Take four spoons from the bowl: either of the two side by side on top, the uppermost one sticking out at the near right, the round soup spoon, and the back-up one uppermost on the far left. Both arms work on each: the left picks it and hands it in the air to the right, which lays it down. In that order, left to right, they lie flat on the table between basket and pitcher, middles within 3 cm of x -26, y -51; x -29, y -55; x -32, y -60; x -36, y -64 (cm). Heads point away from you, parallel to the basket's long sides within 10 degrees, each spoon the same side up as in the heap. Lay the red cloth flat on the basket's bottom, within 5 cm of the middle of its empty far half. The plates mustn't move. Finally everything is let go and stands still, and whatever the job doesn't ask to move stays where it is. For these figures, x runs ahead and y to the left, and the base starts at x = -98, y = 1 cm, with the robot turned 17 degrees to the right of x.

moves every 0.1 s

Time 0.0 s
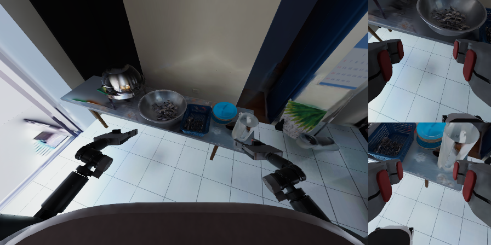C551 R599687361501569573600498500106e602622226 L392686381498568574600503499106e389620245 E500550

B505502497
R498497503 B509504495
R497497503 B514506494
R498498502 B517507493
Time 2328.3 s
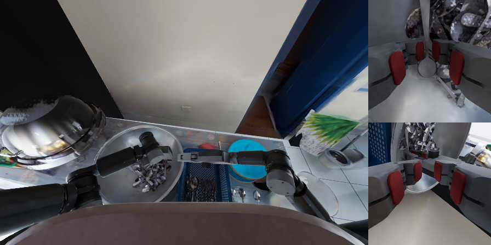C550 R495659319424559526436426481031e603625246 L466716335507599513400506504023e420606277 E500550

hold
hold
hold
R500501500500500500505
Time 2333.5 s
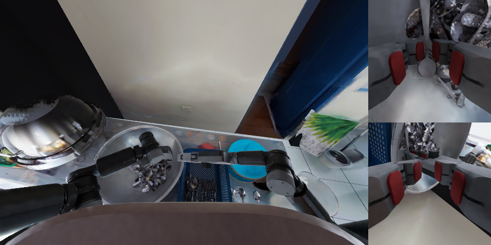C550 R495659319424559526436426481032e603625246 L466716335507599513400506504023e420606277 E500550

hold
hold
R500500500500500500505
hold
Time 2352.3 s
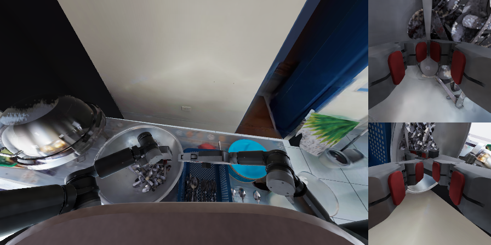C550 R495659319424559526436426481028e603625246 L466716335509599513400509501011e418607276 E500550

R500500500500500500506
hold
hold
hold
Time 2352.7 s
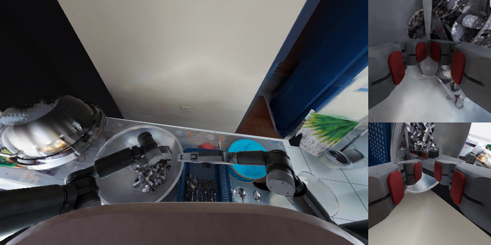C550 R495659319424559526436426481031e603625246 L466716335509599513400509501011e418607276 E500550

hold
hold
hold
R500501500500500500506
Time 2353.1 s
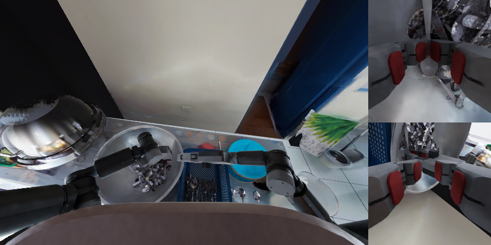C550 R495659319424559526436426481033e603625246 L466716335509599513400509501011e418607276 E500550

hold
hold
R500500500500500500505
hold
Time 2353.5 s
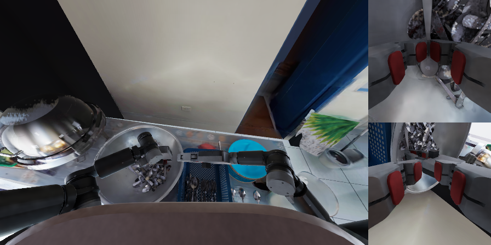C550 R495659319424559526436426481028e603625246 L466716335509599513400509501011e418607276 E500550

hold
R500501500500500500505
hold
hold
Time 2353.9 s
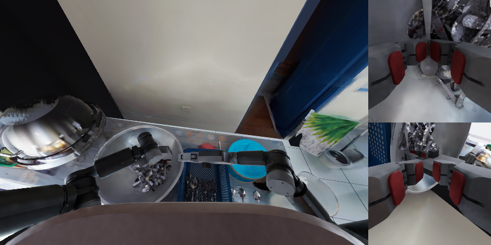C550 R495659319424559526436426481028e603625246 L466716335509599513400509501011e418607276 E500550

hold
hold
hold
hold
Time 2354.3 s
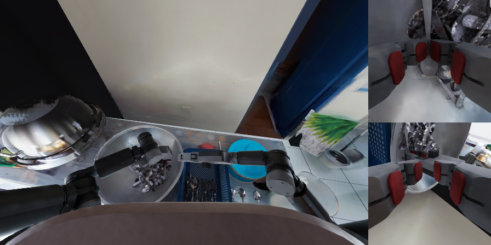C550 R495659319424559526436426481030e603625246 L466716335509599513400509501011e418607276 E500550

R500500500500500500505
hold
hold
R500500500500500500506
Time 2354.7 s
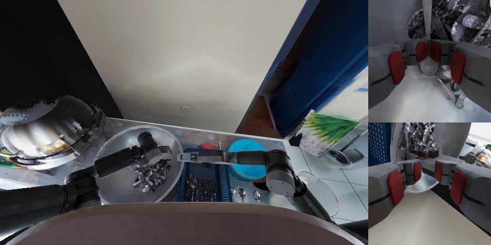C550 R495659319424559526436426481031e603625246 L466716335509599513400509501011e418607276 E500550

hold
hold
R500501500500500500505
hold
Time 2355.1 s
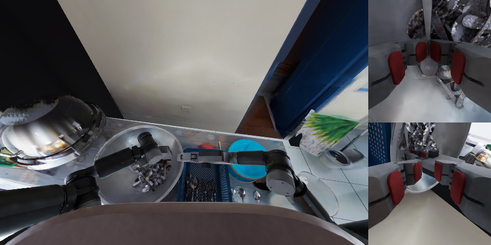C550 R495659319424559526436426481032e603625246 L466716335509599513400509501011e418607276 E500550

hold
R500500500500500500505
hold
hold
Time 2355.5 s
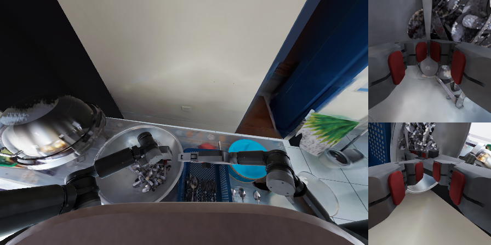C550 R495659319424559526436426481028e603625246 L466716335509599513400509501011e418607276 E500550

hold
hold
hold
hold
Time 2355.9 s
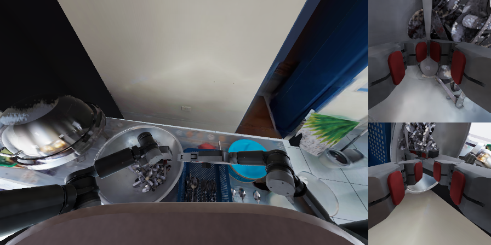C550 R495659319424559526436426481030e603625246 L466716335509599513400509501011e418607276 E500550

R500500500500500500505
hold
hold
R501501500500500500507
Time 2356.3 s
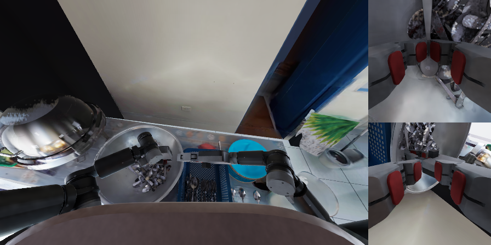C550 R495659319424559526436426481032e603625246 L466716335509599513400509501011e418607276 E500550

hold
hold
R500500500500500500506
hold
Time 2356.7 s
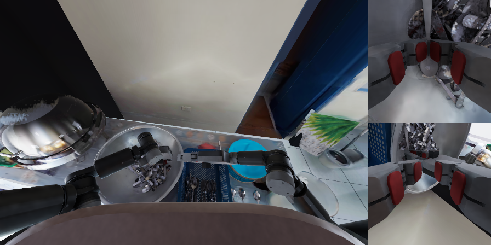C550 R495659319424559526436426481028e603625246 L466716335509599513400509501011e418607276 E500550

hold
R500500500500500500505
hold
hold
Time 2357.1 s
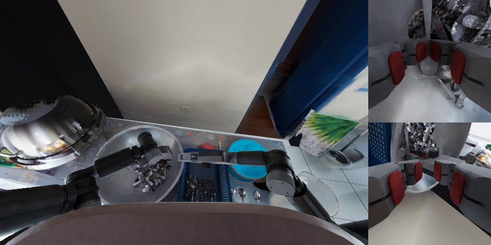C550 R495659319424559526436426481029e603625246 L466716335509599513400509501011e418607276 E500550

hold
hold
hold
hold
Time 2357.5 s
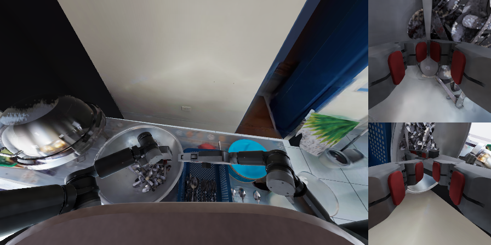C550 R495659319424559526436426481025e603625246 L466716335509599513400509501011e418607276 E500550

R500501500500500500506
hold
hold
hold
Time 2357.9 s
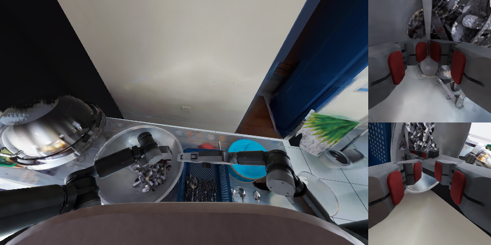C550 R495659319424559526436426481033e603625246 L466716335509599513400509501011e418607276 E500550

hold
hold
hold
hold
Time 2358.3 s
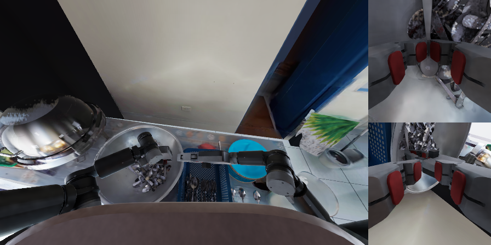C550 R495659319424559526436426481030e603625246 L466716335509599513400509501011e418607276 E500550

hold
hold
hold
hold
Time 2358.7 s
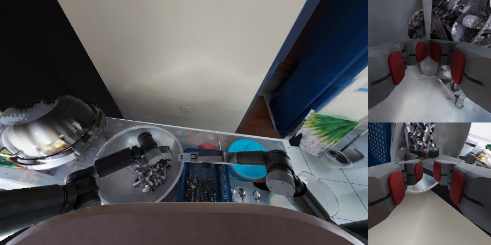C550 R495659319424559526436426481029e603625246 L466716335509599513400509501011e418607276 E500550

hold
hold
hold
hold
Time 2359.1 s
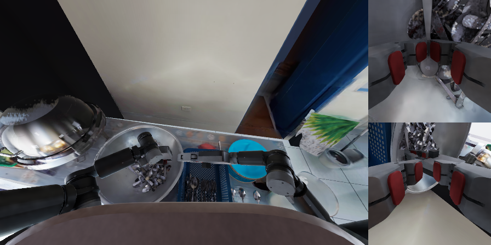C550 R495659319424559526436426481030e603625246 L466716335509599513400509501011e418607276 E500550

R500500500500500500505
hold
hold
R500500500500500500506
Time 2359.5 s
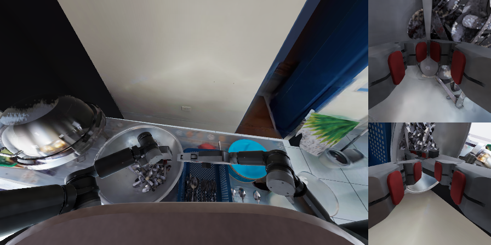C550 R495659319424559526436426481032e603625246 L466716335509599513400509501011e418607276 E500550

hold
hold
R500500500500500500506
hold
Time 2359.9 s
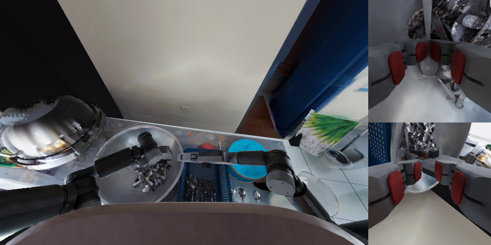C550 R495659319424559526436426481032e603625246 L466716335509599513400509501011e418607276 E500550

L500497500503500500500
L500494500506500501500
L500494500507500501500
L501492503509500500500
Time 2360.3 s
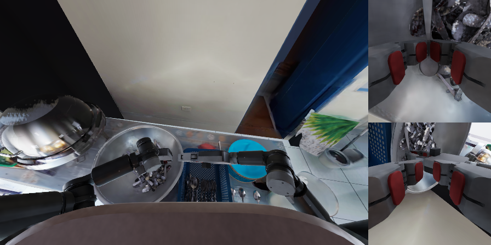C550 R495659319424559526436426481029e603625246 L466713336508597522400508502011e416612271 E500550

L501496503505500500500
L500500502e505504492
L500499504501500500500e507503493
L501499503
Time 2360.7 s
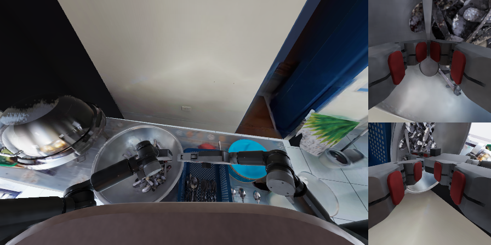C550 R495659319424559526436426481032e603625246 L466712337508597525400508502011e417614268 E500550

L500500502
L501499503
hold
R500501500500500500505 L500500502
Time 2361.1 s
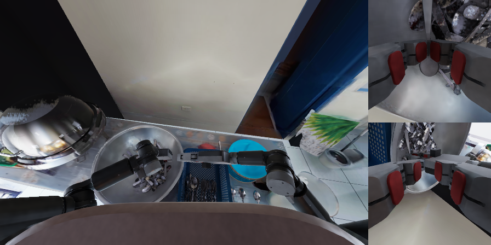C550 R495659319424559526436426481033e603625246 L466712338508596525400508502011e417614268 E500550

L500500502e502502497
L500499502e502502497
R500500500500500500505 L501499502
L501499502
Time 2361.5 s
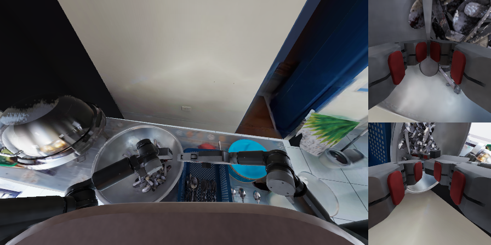C550 R495659319424559526436426481030e603625246 L466712339508596525400508502011e418613268 E500550

L500499502
R500501500500500500507 L500499503
L500500503
L501500502
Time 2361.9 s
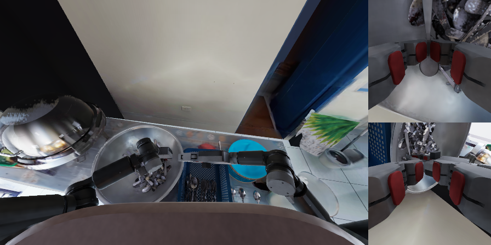C550 R495659319424559526436426481025e603625246 L466711340508596525400508502011e418613269 E500550

R500500500500500500505 L501499502
hold
hold
hold
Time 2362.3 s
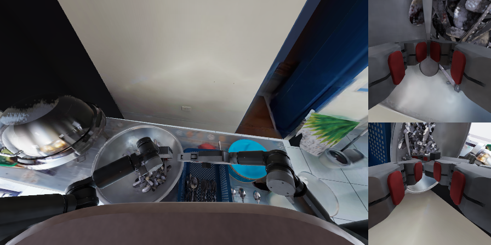C550 R495659319424559526436426481028e603625246 L466711340508596525400508502011e418612269 E500550

R500500500500500500505
hold
hold
R500500500500500500505
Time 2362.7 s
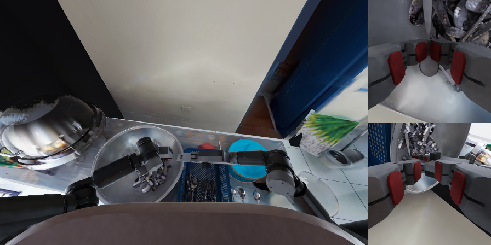C550 R495659319424559526436426481033e603625246 L466711340508596525400508502011e419612269 E500550

hold
hold
R500501500500500500505
hold
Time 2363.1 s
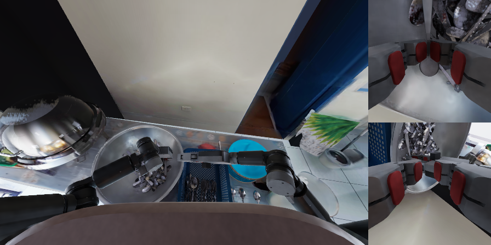C550 R495659319424559526436426481028e603625246 L466711340508596525400508502011e419612269 E500550

hold
R500500500500500500506
hold
hold
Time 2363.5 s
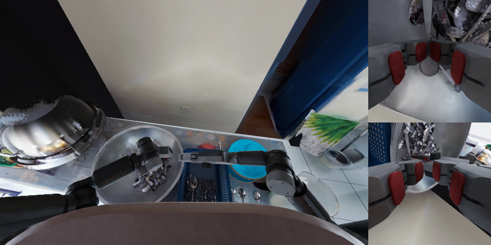C550 R495659319424559526436426481029e603625246 L466711340508596525400508502011e419612269 E500550

R500500500500500500506
hold
hold
hold
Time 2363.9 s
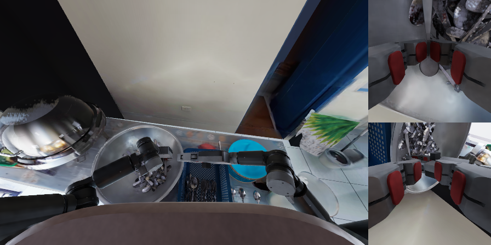C550 R495659319424559526436426481032e603625246 L466711340508596525400508502011e419612269 E500550

hold
hold
hold
hold
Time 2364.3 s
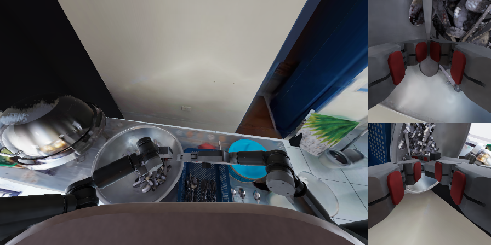C550 R495659319424559526436426481030e603625246 L467711340508596525400508502011e418612269 E500550

hold
R499501500 L500495499501500499500
L499489498
L499487497
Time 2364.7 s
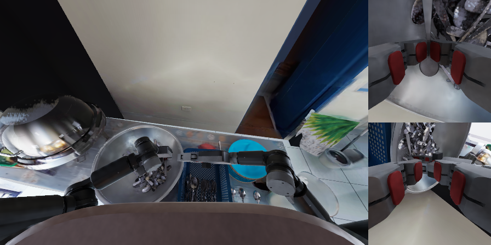C550 R495659319424559526436426481027e603625246 L467708340509596526400509502011e418613268 E500550

L500490499
R499500500500500500506 L501490498499499498500
L501488498498499496500
L500488498499499496500
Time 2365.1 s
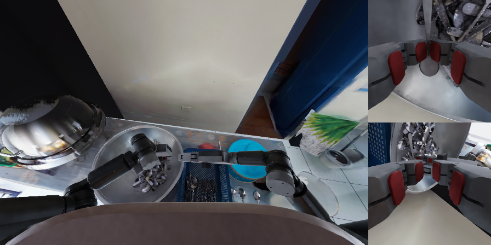C550 R495659319424559526436426481028e602625246 L467703339512596525401512501011e416613268 E500550

R500501500500500500506 L500488497497497493500
L502488496495495489500
L500493498497497493500
R497505501 L500495498497498494500e487500504
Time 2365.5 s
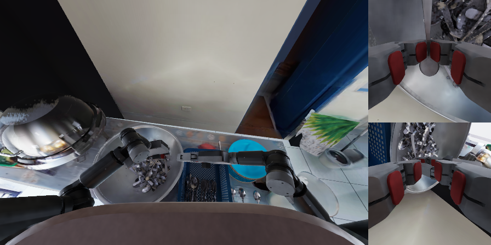C550 R495659319424559526436426481032e602625246 L468699337522595520403524496011e413614268 E500550

R493510502 L502493497495496491500e485500504
R493510502 L500493498495496491500
R493510502 L500493498496497492500
R492511502500500499505 L501492497496496491500
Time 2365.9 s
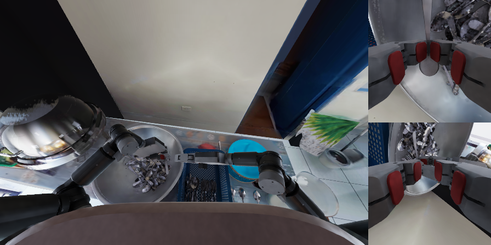C550 R492664320424560526436426481032e601625246 L469696336534593515407536488011e407615268 E500550

R493510502 L501493497496496491500
R494510502 L500493499497497491500
R493511502500500500506 L501491500497497490500
R493510502 L501492500498497491500
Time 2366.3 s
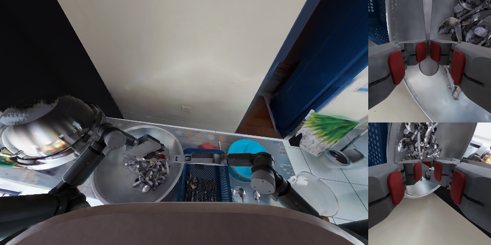C550 R489668321424560526435426481031e599625246 L469692335545588512413547483011e403615267 E500550

R493510502 L501491501499498491500
R492511502500500500506 L502489502500498490500
R493510502 L501490503500498492500
R494510502 L502491503500499492500
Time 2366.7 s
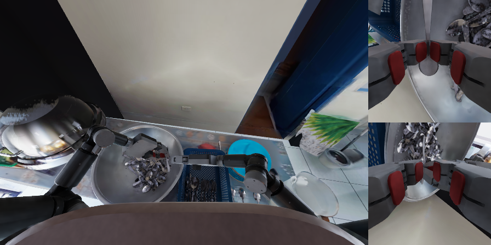C550 R486673321424560526435426481028e596625246 L471687336558581513422559480011e399617264 E500550

R493511503 L503488504501499490500
R493511502 L501489504501498491500
R492509502 L500495502501498495500
R492507503
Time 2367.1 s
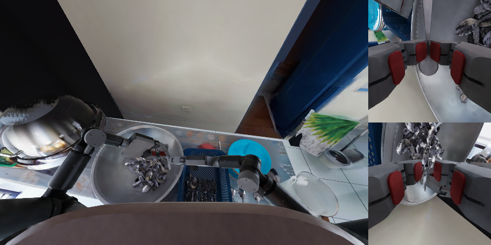C550 R482677322424560525435426482031e594625246 L472684337565574516429567480011e397618262 E500550

R492506503
R492506502
R494505502
R496504502
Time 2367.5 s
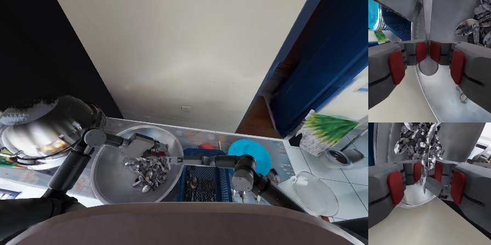C550 R480679323424560525435426481033e592624247 L472684337565574516429567480011e397618262 E500550

R495504502
R494504502
R495504502
R496504501
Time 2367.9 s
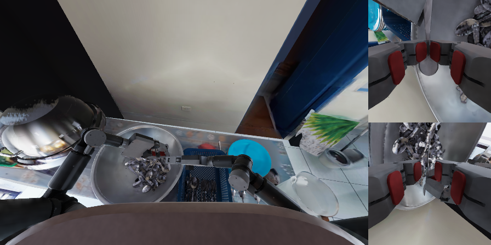C550 R477680324424560525435426482029e591624248 L472684337565574516429567480011e397618262 E500550

R497503501
R496502501
R497502501
R498502501
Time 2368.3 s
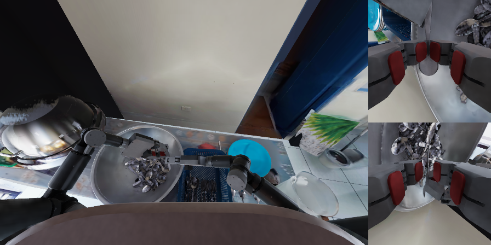C550 R476681324424560525435426481028e590624249 L472684337565574516429567480011e397618262 E500550

R498502501
R498502501
R498502501500500500495
R497502501
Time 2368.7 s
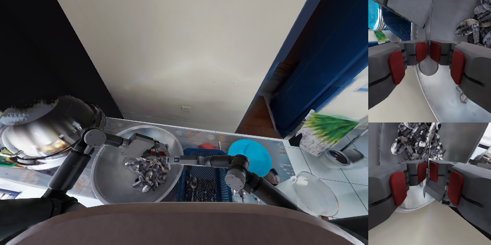C550 R475682325424560525435426482023e589624249 L472684337565574516429567480011e397618262 E500550

R498501501500500500506
R498501501
R498501501
R498502501500500500505
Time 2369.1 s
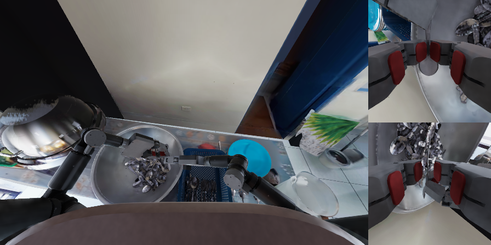C550 R475683325424560525435426482029e588623249 L472684337565574516429567480011e397618262 E500550

R499501500502499499489
R500501500503498499489
R499501500502498500494
R499501501
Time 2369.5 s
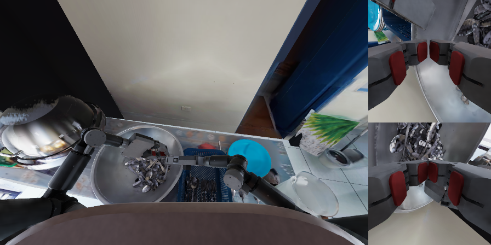C550 R474683325424560526435427478010e589623250 L472684337565574516429567480012e397618262 E500550

R499501501
R500500500
hold
hold
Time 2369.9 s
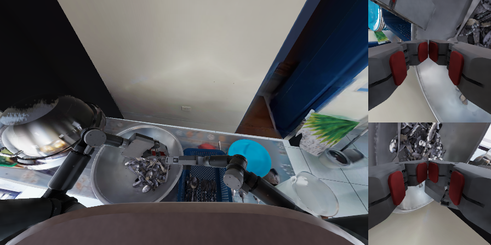C550 R474683325424560526435427478009e589623250 L472684337565574516429567480011e397618262 E500550

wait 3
R504497499500500501521 L500500500500500500505
R508493498500500501521 L500500500500500500505
R510492497499500501506
R510491496
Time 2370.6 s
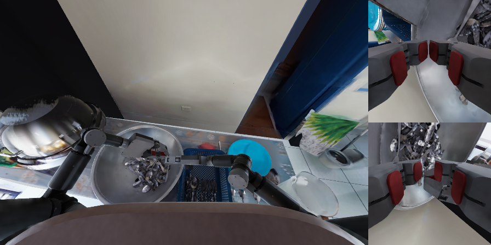C550 R477680325423559525436426478027e592624249 L472684337565574516429567480013e397618262 E500550

R511491497
R510491497500500501500
R507494498 L500500500500500500505
R507495498499500503500
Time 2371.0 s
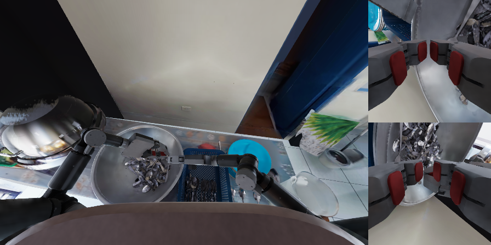C550 R481676323422557525438425479025e596624248 L472684337565574516429567480016e397618262 E500550

R509492498499500506500
R511492498498500506507
R510493497498500505500
R508494499498500507500 L498506498500503502533
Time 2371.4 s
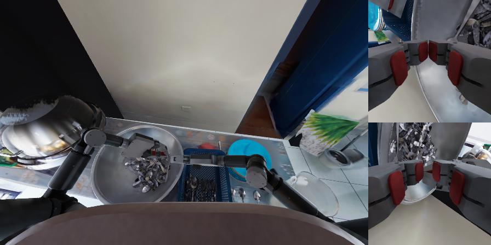C550 R484673322418552524444420481024e602624247 L472684337565574516429567480013e397618262 E500550

R507495500498500509507 L497511496500506503534
R507497498497500508500 L497512496500506504510
R507497500498500507500 L496511496500505504500
R507496500498501508506 L497511495500506503500
